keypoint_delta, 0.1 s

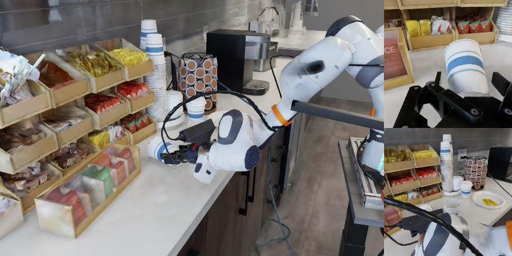R -74 551 1111, -72 27 64, 67 2 74, 88. Camera 598, 0 38 92, 100 0 0

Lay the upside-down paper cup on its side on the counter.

R502450500502505501502501501
